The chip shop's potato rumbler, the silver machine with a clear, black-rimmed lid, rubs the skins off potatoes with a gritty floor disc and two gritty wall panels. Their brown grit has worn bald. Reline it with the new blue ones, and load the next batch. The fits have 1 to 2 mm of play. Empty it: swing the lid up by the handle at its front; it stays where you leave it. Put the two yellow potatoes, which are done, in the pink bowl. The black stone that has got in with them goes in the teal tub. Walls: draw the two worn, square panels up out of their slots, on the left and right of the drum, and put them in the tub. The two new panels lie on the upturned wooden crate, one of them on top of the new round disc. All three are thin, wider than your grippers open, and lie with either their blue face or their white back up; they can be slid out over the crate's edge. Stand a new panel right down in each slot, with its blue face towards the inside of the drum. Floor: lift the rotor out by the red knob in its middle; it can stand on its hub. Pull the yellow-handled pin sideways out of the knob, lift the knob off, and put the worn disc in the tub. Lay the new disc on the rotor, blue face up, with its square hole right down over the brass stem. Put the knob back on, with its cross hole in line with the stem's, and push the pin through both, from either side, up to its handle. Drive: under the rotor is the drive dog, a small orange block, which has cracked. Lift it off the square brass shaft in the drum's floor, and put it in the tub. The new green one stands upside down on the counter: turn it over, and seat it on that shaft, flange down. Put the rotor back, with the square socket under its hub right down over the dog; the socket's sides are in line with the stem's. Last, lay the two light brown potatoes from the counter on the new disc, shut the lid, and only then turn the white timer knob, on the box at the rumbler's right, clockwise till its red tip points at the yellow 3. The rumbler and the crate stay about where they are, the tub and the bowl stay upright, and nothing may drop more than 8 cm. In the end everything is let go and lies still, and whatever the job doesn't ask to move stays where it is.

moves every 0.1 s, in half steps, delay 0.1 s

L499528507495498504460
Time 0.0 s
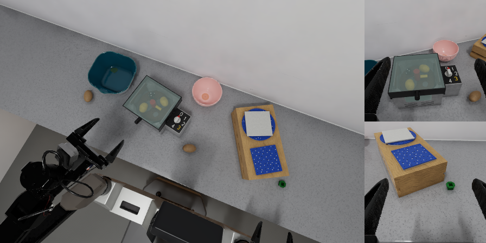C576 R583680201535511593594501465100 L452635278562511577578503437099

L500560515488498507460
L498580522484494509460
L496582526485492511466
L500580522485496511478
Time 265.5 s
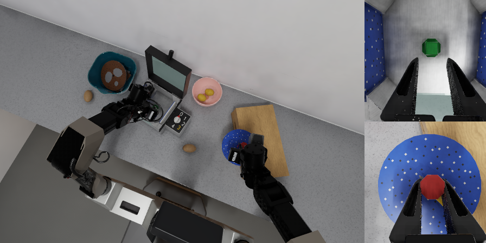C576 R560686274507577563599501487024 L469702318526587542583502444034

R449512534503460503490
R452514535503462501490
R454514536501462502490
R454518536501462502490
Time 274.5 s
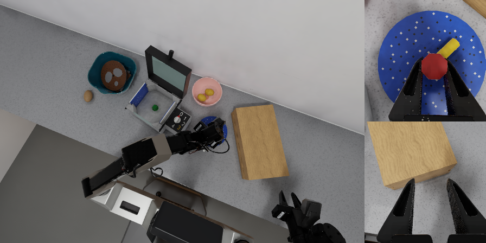C576 R596679229516564575598501478039 L540716295545578544569501428024

L502440504
L511426506505498491490
L514436507506498489490
L511454506504500490490
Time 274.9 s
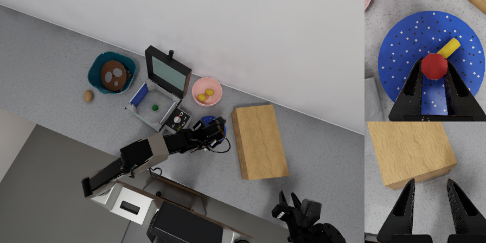C576 R596679229516564575598501478039 L538711295543579543569502428024

L509470505503500492490
L508474503502500495490
L508474503504500494490
L510474504503498492490
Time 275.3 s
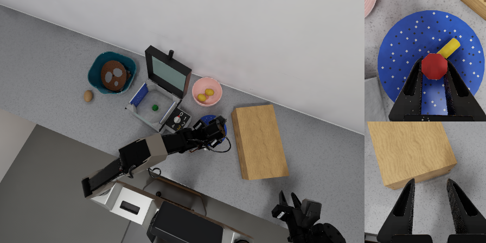C576 R596679229516564575598501478039 L538710295543579543569502428024

L508478503503498492490
L505486502
L503492501
hold
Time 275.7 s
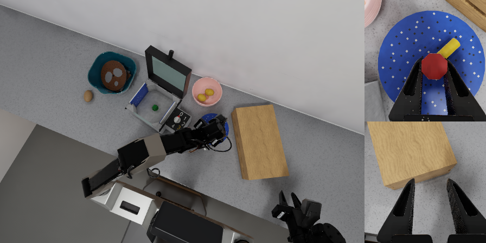C576 R596679229516564575598501478039 L539707296546577545569501428024

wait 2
L496468500502496499490
L489436500503490497490
L478402505508486492490
L471384508510482487490
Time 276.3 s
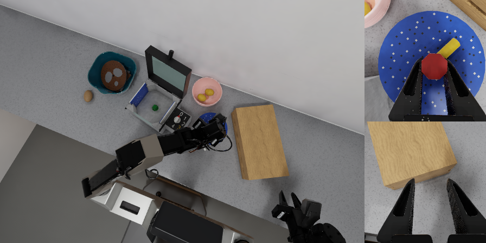C576 R596679229516564575598501478039 L536699296542576549574502433024

L443396513508478488490
L424410515508476488490
L416436516507476491490
L422450515505476491490
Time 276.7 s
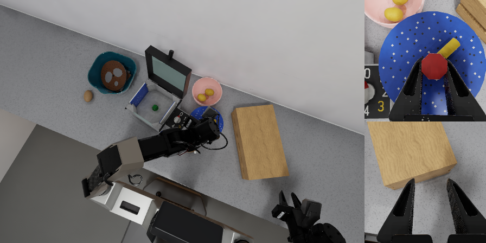C576 R596679229516564575598501478039 L524684298538571559584500445024

L423458517504476494490
L451472512503486497490
L449478513501486497490
L435482516500478496490
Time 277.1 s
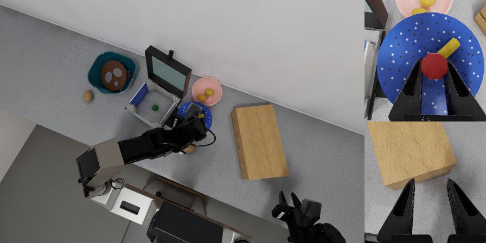C576 R596679229516564575598501478039 L514679300533569564590498456024

L422478520501474497490
L446480516502484499490
L450482521500484500490
L437488526497476499490
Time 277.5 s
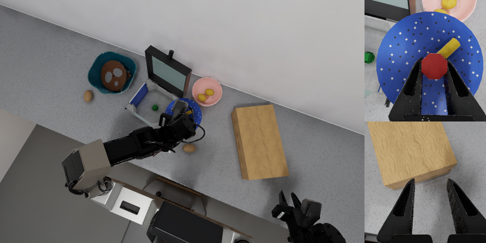C576 R596679229516564575598501478039 L503675302526569568595496468024

L426490531496472502490
L425486538496472502490
L429486543496470502490
L439488541496472502490
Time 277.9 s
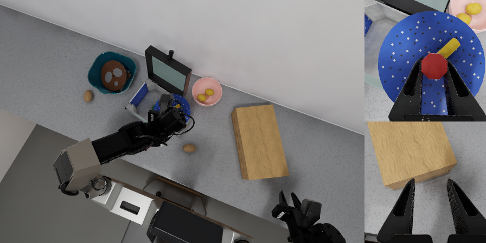C576 R596679229516564575598501478039 L489673308513571569599496486024

L440492544494472502490
L436494549493470503490
L446500542493474505490
L449512543493474505490
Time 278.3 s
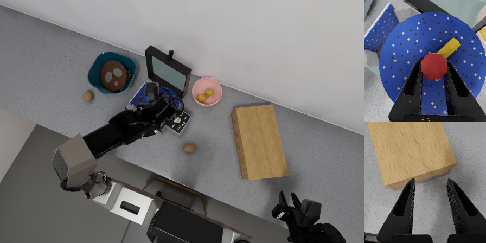C576 R596679229516564575598501478039 L479671315500574567600496504024

L450520542492472506490
L462520533493480505490
L475532523495488504490
L485540515495492504490
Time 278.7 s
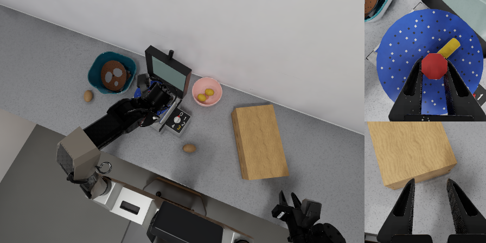C576 R596679229516564575598501478039 L472673321491576565599497517024

L485542511495494504490
L490538506497496503490
L491532504
L494526502
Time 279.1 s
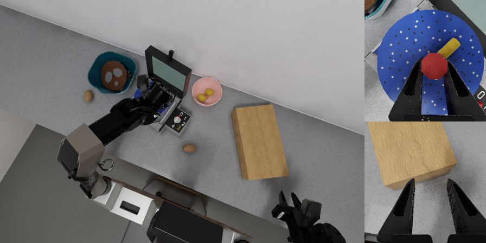C576 R596679229516564575598501478039 L471679322489576564598498519024

L494522500
L494520502
L494520502
L494520502
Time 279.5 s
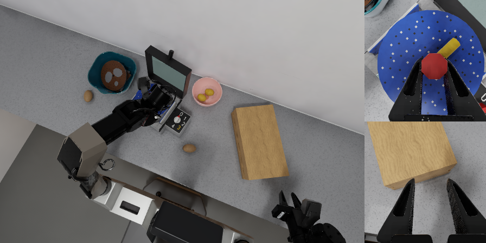C576 R596679229516564575598501478039 L471682322489576564598498519024

L494514502
L494510500
L494508502
L494506502
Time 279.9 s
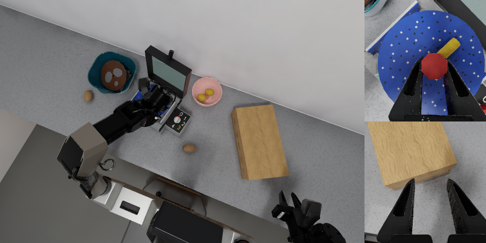C576 R596679229516564575598501478039 L471684322489576564598498519024

L494506502
L494506502
L496506502
L498504501
hold
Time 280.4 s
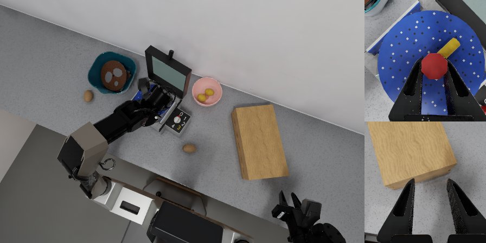C576 R596679229516564575598501478039 L471684322488577563598499519024

hold
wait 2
L498506501497498499490
L499512503
L499510503
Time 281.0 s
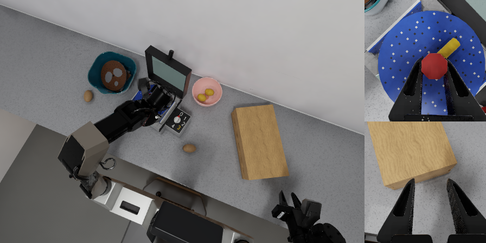C576 R596679229516564575598501478039 L470685322488577562598499520024

L501506502
hold
L502506499
L502512499
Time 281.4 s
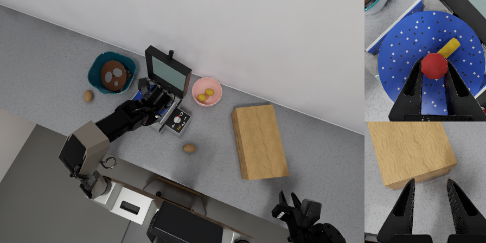C576 R596679229516564575598501478039 L470686323488577562598499521024

L502516499
L502516499
L502514499
L502516499
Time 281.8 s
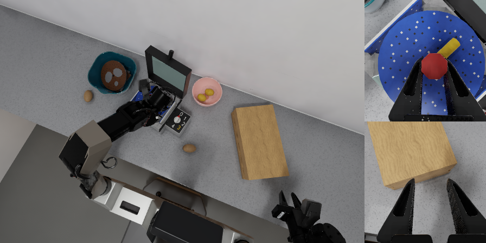C576 R596679229516564575598501478039 L470689323487577562598499521024

L502516499
L502518499
L502518499
L502514499
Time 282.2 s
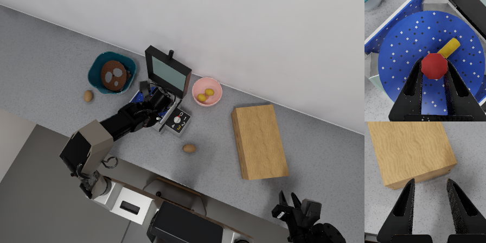C576 R596679229516564575598501478039 L470692323488577562598499521024

L502514499
L502514499
L502516499
L502518499
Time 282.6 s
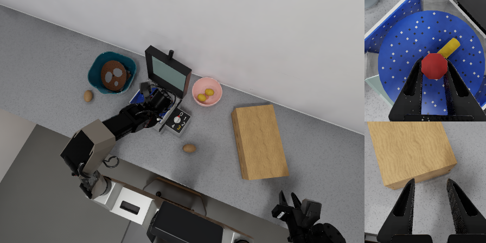C576 R596679229516564575598501478039 L470694323488577562598499521024

L502516499
L500516500
L500516500
L502516499
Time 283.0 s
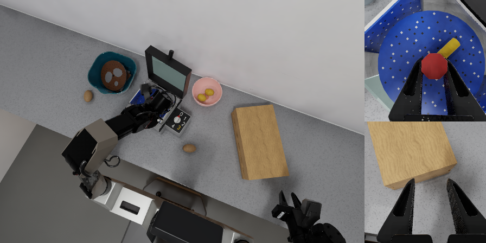C576 R596679229516564575598501478039 L470697323488577562598499521024

L502518499
L502514499
L502516499
L502516499
